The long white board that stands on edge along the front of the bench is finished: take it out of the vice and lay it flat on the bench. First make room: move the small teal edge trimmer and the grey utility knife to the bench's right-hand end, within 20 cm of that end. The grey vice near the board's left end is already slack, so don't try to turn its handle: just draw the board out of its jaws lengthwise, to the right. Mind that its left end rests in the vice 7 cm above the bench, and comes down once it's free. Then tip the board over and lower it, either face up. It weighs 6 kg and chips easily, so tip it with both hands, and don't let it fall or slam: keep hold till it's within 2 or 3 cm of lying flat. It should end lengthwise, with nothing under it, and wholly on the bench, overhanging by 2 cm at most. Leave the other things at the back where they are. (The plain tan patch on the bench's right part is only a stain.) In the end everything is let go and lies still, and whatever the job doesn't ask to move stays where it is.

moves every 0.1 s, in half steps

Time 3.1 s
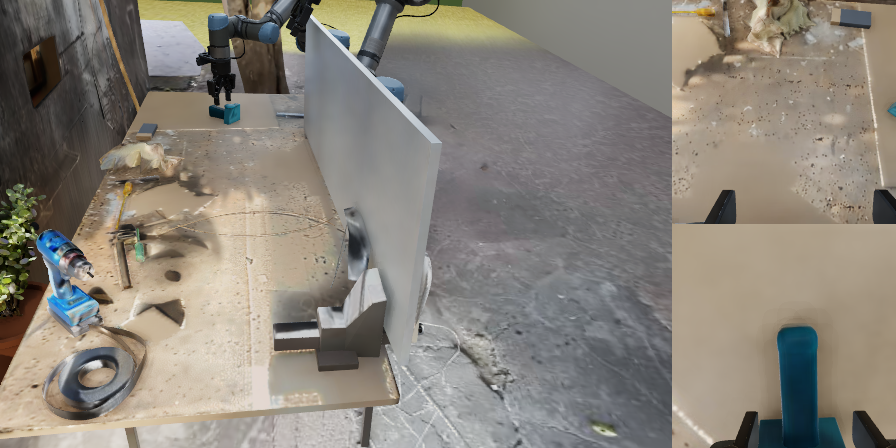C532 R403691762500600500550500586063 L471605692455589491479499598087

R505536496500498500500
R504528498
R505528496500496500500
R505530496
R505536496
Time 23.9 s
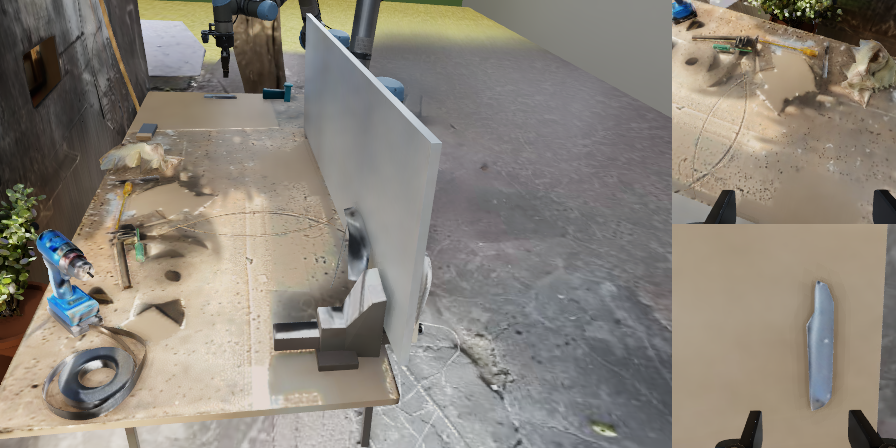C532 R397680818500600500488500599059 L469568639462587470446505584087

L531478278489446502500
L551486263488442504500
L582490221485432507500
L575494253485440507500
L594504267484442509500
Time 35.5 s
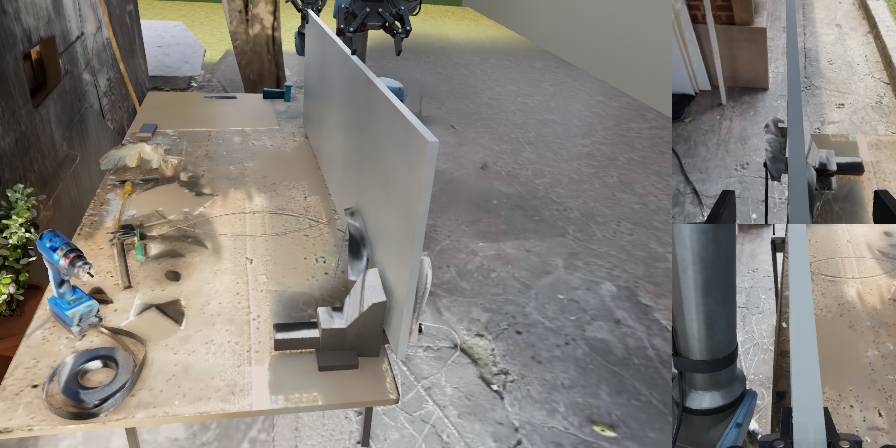C532 R487603740512574434401500483018 L526573516512567426401500484087

R500480507
R500480507
R498480506
R498480506
R498480506
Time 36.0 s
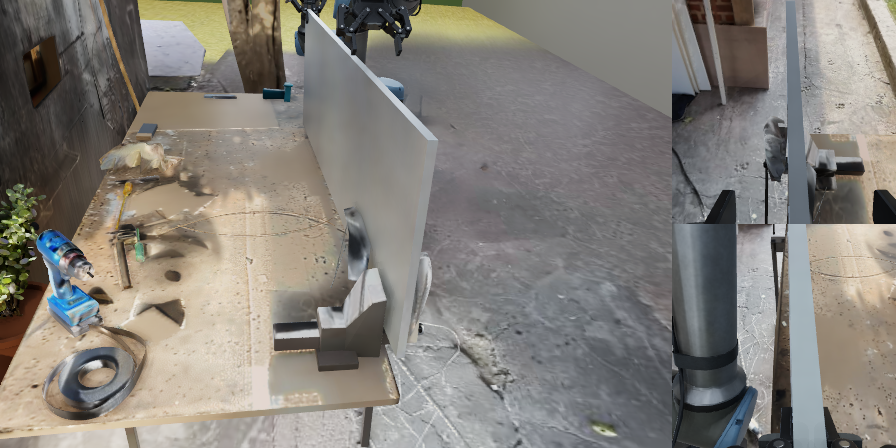C532 R487603741512574434401500483018 L526573516512567426401500484087

R499480509
R499480509
R498480506
R499480502
R499480502
R499480502
R499480502
R499480502
R499480502
R499480502
R501480503
R499480504
R499480509
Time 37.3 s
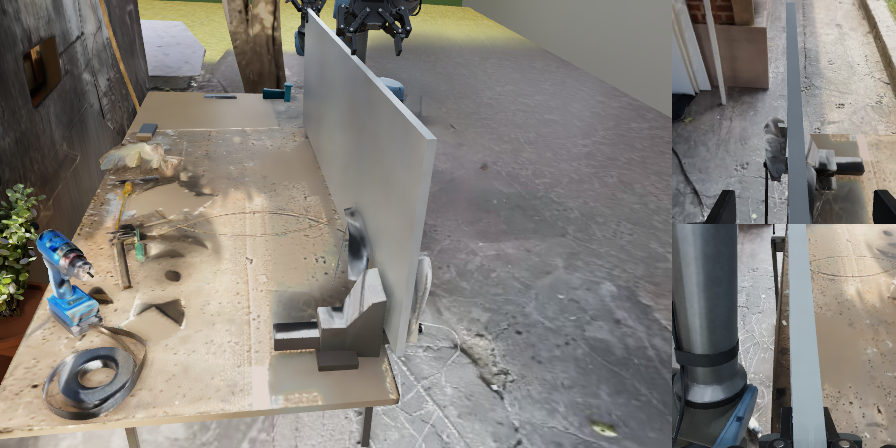C532 R487603742512574434401500483018 L526573516512567426401500484087

R498482511
R497482515
R496480517
R496480519
R496480517
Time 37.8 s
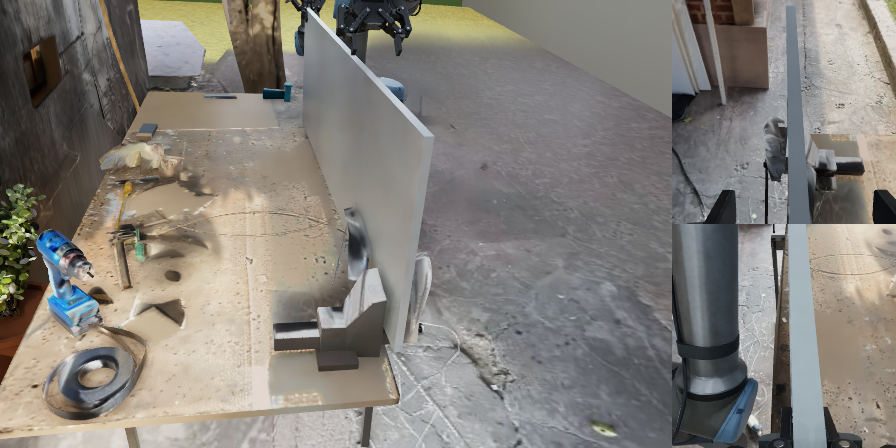C532 R486603745512574434401500483018 L526573516512567426401500484087

R498482518
R496480517
R496480519
R496480517
R498480518
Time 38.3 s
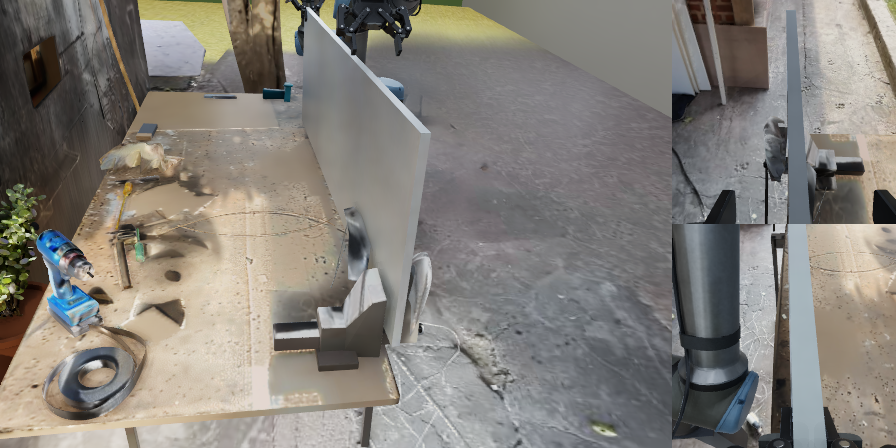C532 R485603749512574434401501483018 L526573516512567426401500484087

R498482518
R498482518
R498482518
R496480517
R495480518
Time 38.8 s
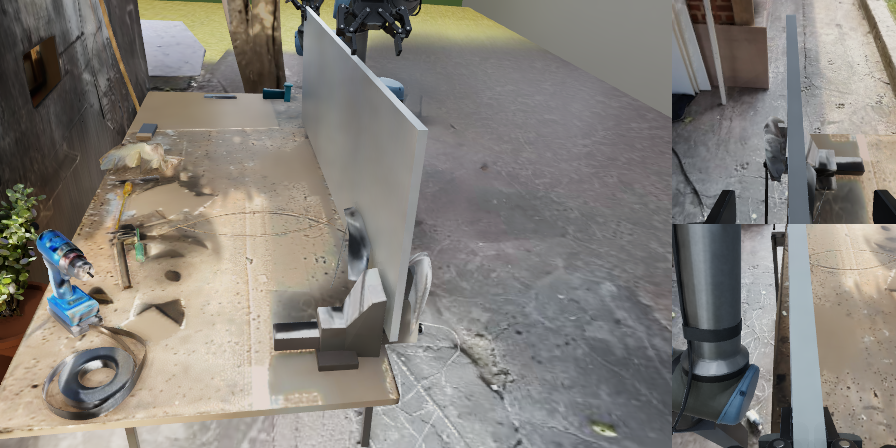C532 R485603752512574434401501483018 L526573516512567426401500484087

R495480518
R498482518
R500500500500500500490
R500500500
R500496500
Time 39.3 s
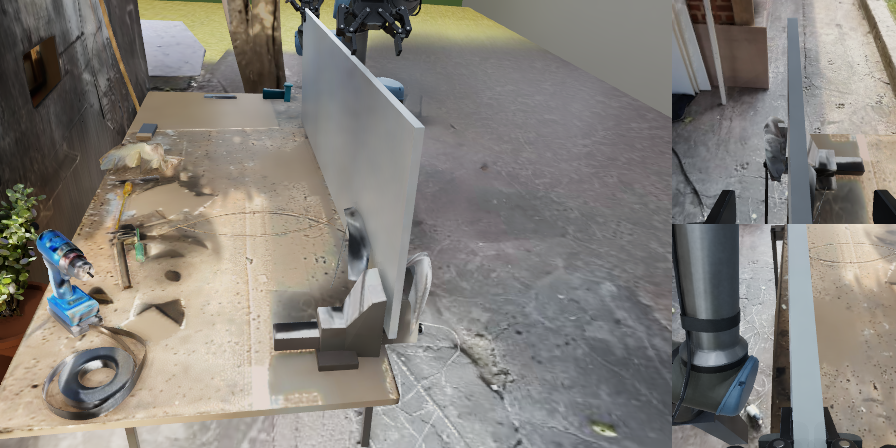C532 R484606754512575435401501483018 L526573516512567426401500484087

R504482491
R503474478
R504480481
R503484492
R503474485
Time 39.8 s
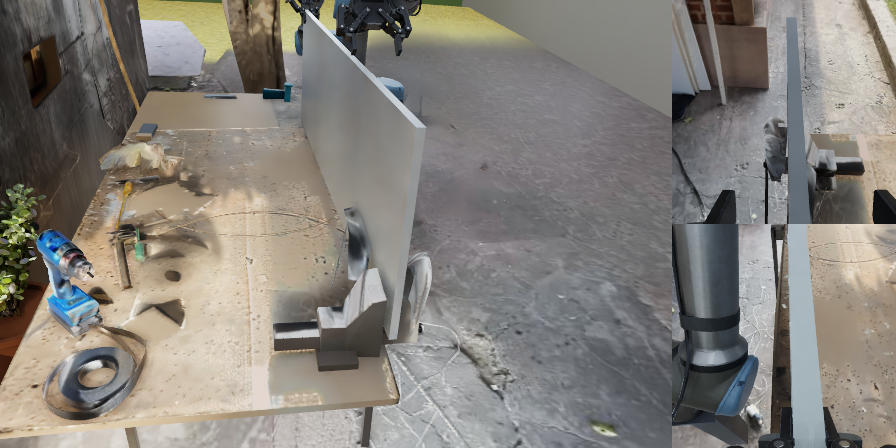C532 R484606754512575435401501483018 L526573516512567426401500484087

R504468476
R505468486
R504466476
R505468465
R507462466
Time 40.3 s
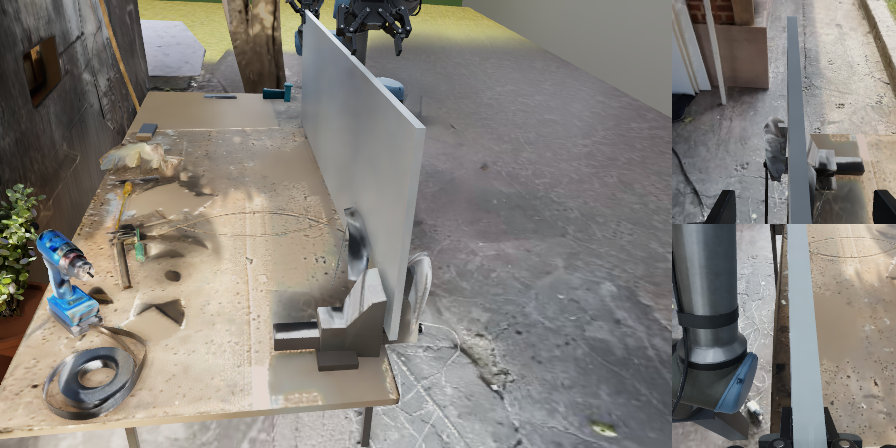C532 R484606753512576436401501483018 L526573516512567426401500484087

R509462477491500499490
R507466490493500500490
R509464494493500500490
R504478498
R504480498496500499522
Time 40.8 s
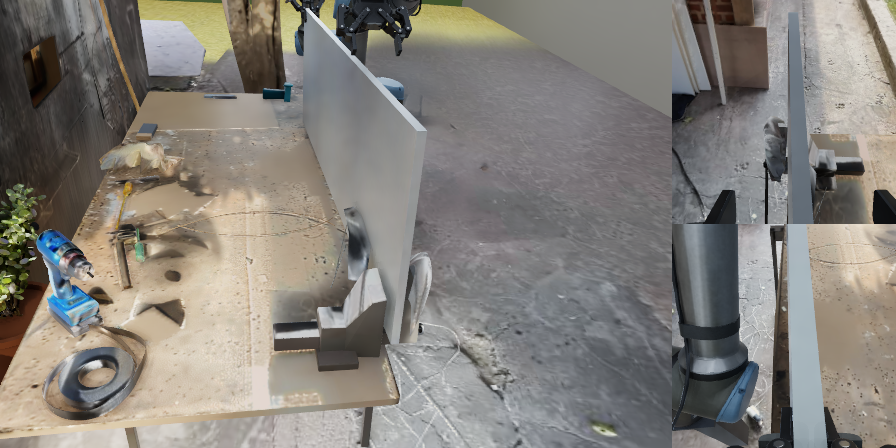C532 R485605751512575435401501483018 L526573516512567426401500484087

R501480498494498501522
R501480498494498501522
R500494500499500502512
R500496500
hold
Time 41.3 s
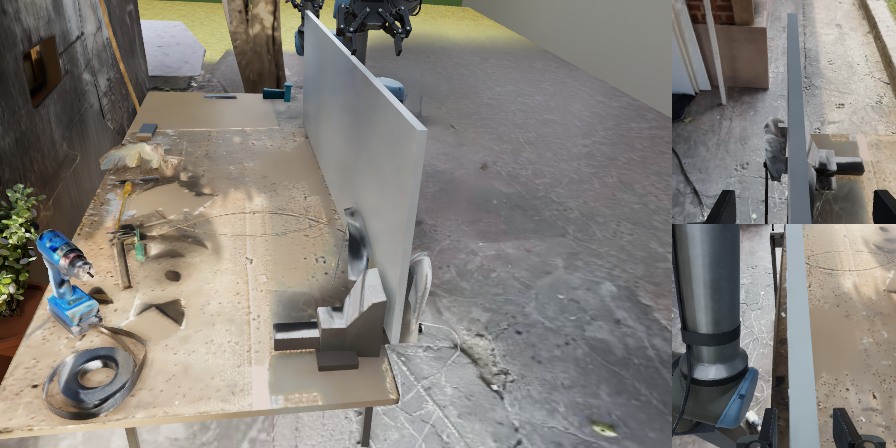C532 R485602751511574434401500483040 L526573516512567426401500484087

hold
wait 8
R501510503497500498500
R498518506495500497500
R500522507
R498518506
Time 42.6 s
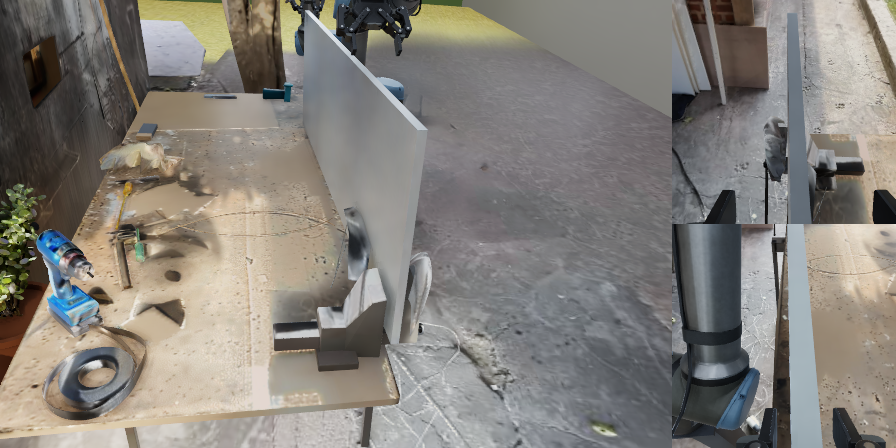C532 R485604751512572432401501483040 L526573516512567426401500484087

R499516504
R498514503
R498510503
R498506503500500500461
R499506502500500500461
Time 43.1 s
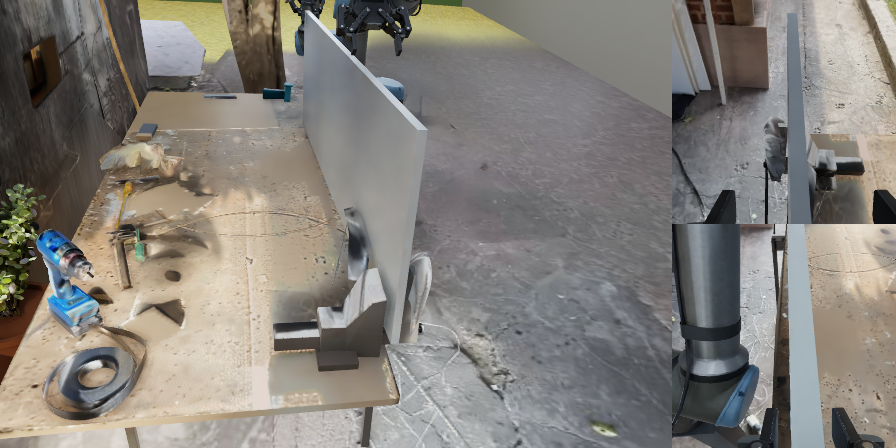C532 R485606752512572432401501483030 L526573516512567426401500484087

R499504502500500500462
R500504500500500500479
R499504502500500500483
R499504502500500500483
R499504502500500500483
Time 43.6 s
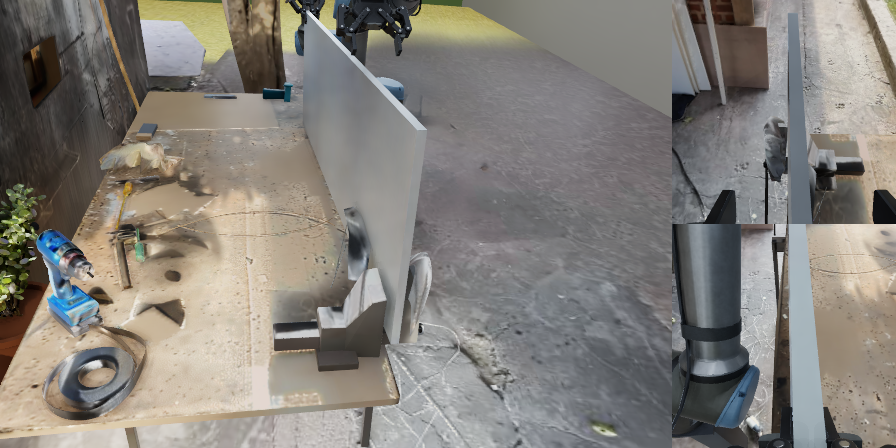C532 R485606752512572432401501483018 L526573516512567426401500484087

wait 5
R499504502
R499502502
R499500502
R499498502
R499494502
R498490499
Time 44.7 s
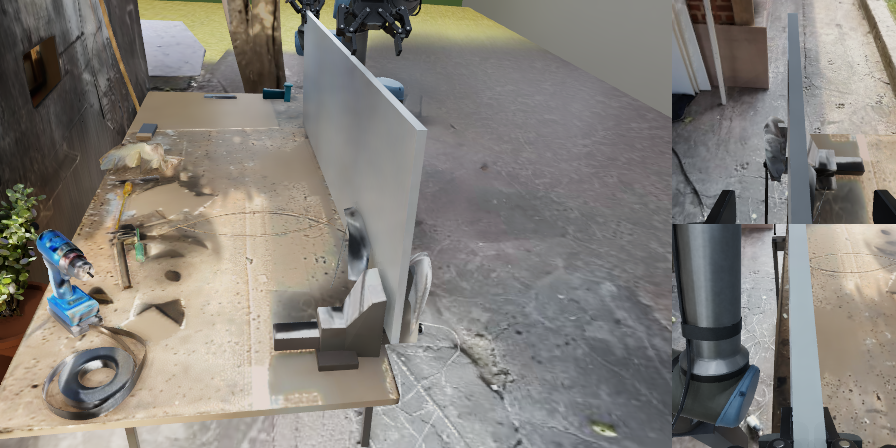C532 R485606752512572432401501483018 L526573516512567426401500484087

R498488499
R499484497
R498482496
R499478494
R500476493
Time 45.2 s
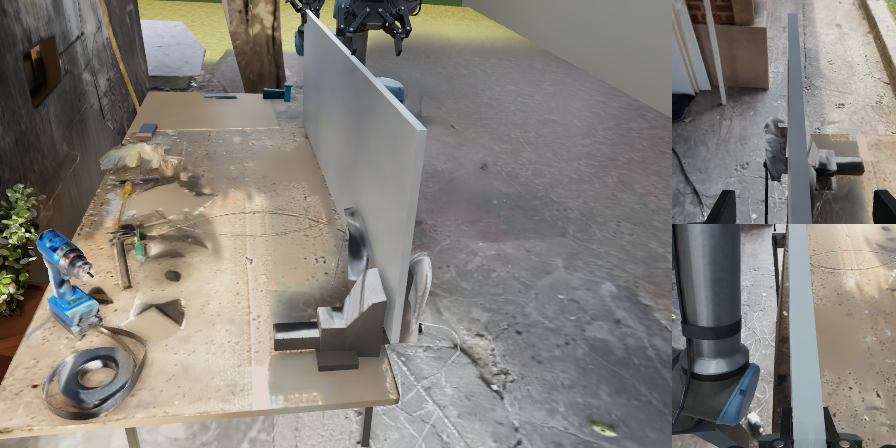C532 R485605752512573433401501483018 L526573516512567426401500484087

R500476493
R500478493499500502490
R502478494
R502478494
R502478494
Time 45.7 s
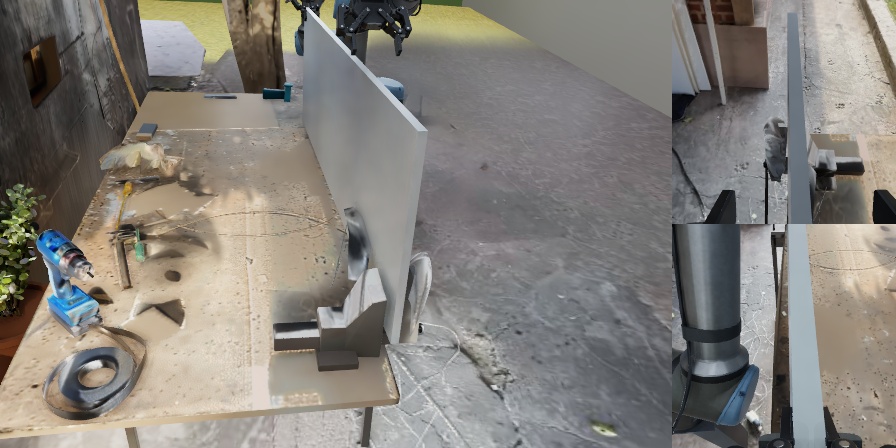C532 R485603752512574434401501483018 L526573516512567426401500484087

R501478496
R501480498
R500484500
R499482502
R501482503
R499482504
R498482506
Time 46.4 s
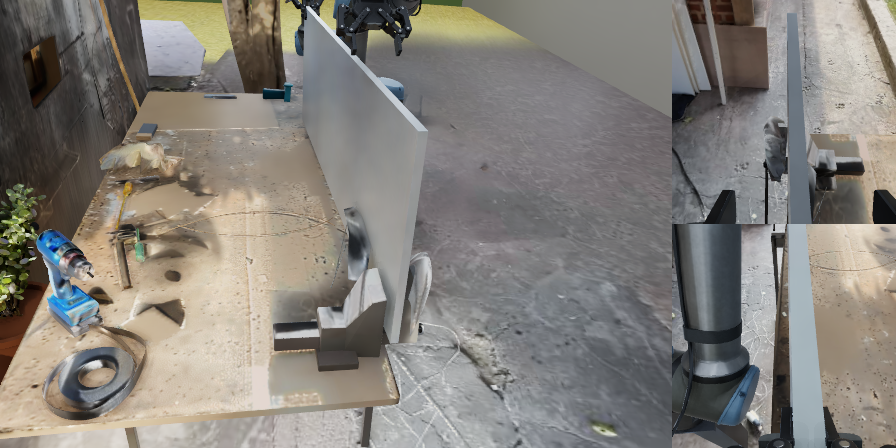C532 R485602752512574434401501483018 L526573516512567426401500484087

R498486506
R498486506
R499486504
R498484506
R498484506
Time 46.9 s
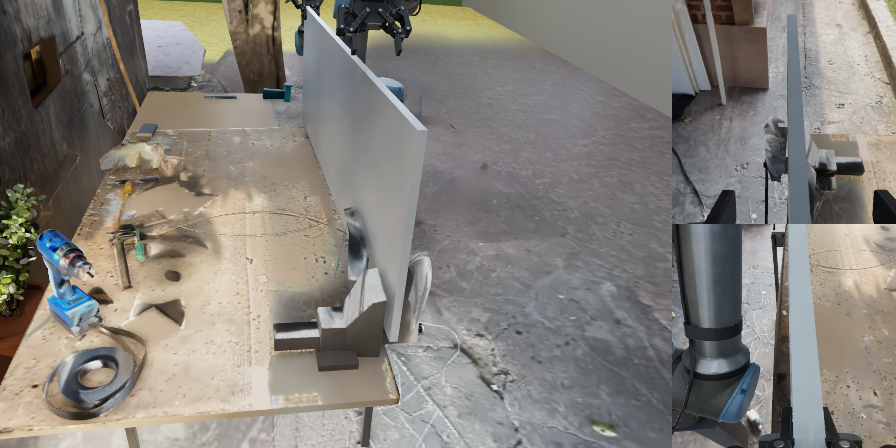C532 R485603753512574434401501483018 L526573516512567426401500484087

R499484504
R499484502
R500486500
R500486500
R500486500
R500486500
R500484500
R500484500
R499484502
R499484504
R497484508
R498486511
R497486512
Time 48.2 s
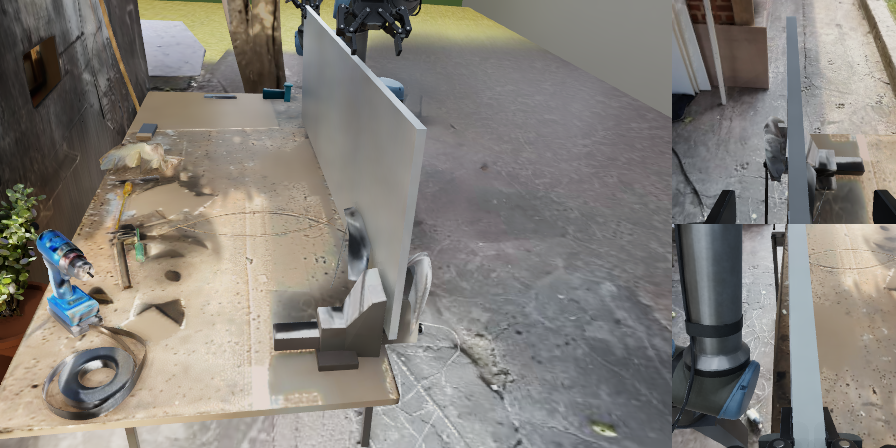C532 R485602755512574434401501483018 L526573516512567426401500484087

R497486515
R496484517
R496484517
R496484517
R496486517
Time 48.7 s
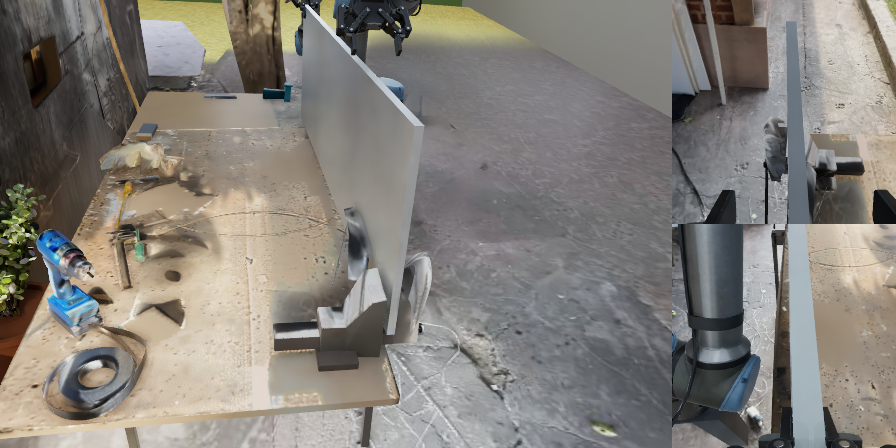C532 R484602758512574434401501483018 L526573516512567426401500484087

R498486518
R499486516
R497486515
R496486517
R496486517
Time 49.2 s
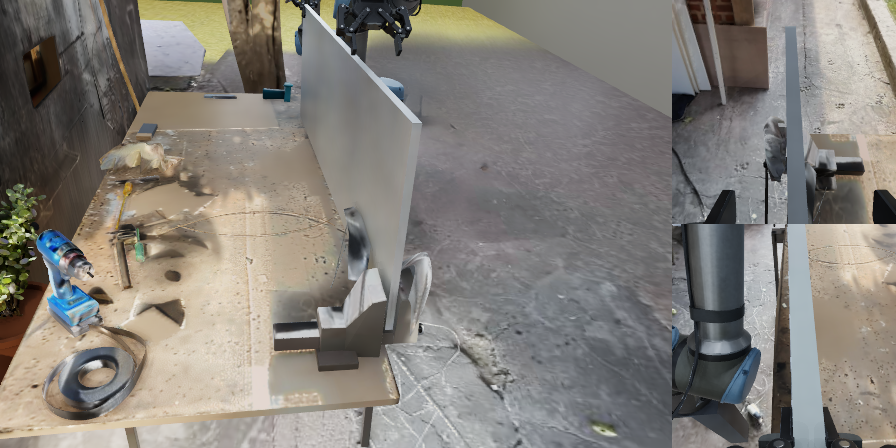C532 R483602762512574434401501483018 L526573516512567426401500484087

R496484517
R498486511
R498486511
R498486511
R499484509
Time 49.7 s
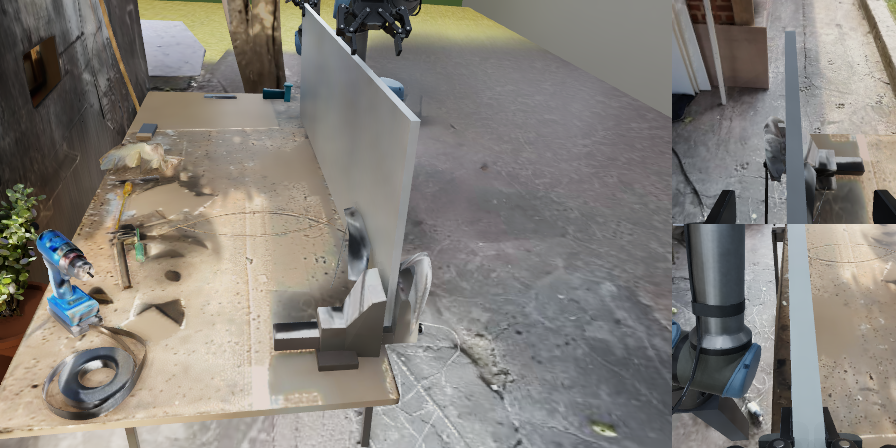C532 R483602764512574434401501483018 L526573516512567426401500484087

R498486506
R498488506
R498490506
R498490506
R499492504
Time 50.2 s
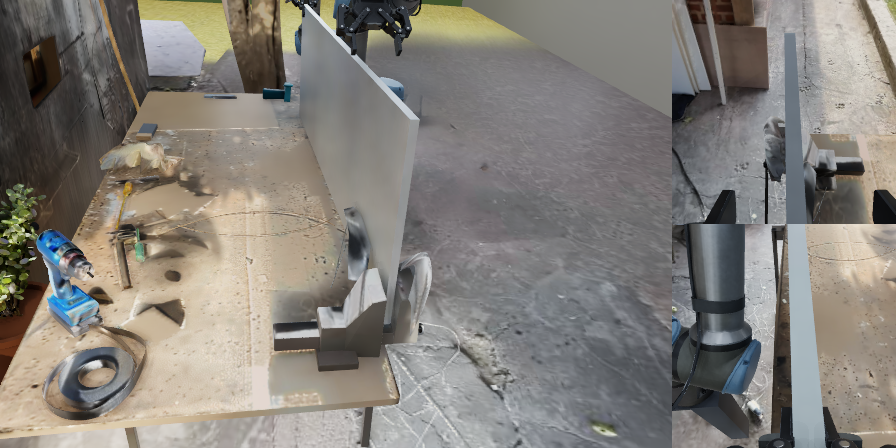C532 R483603766512574434401501483018 L526573516512567426401500484087

R499492504
R499492502
R499492502
R499490502
R499492502
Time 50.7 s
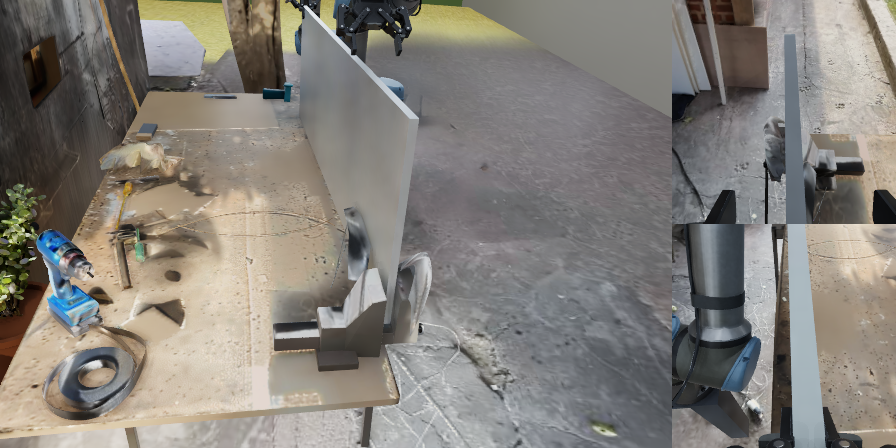C532 R483605766512574434401501483018 L526573516512567426401500484087

R500490500
R500490500
R500490500
R500490500
R500490500
